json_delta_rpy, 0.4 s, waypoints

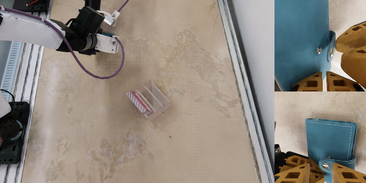R 253 32 46, 16 64 -75, -18 -73 -66, 24. L 222 61 31, -17 -72 -67, -16 -65 74, 0. Camera 382 -537 753, 2 44 -90, 100 -3 1

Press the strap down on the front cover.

{"right": {"position": {"x": -2.0, "y": -3.0, "z": -2.1}, "rotation": {"roll": -0.2, "pitch": 0.3, "yaw": 0.1}}, "left": {"position": {"x": 3.0, "y": 6.5, "z": -9.0}, "rotation": {"roll": 2.0, "pitch": 0.5, "yaw": 1.0}}}
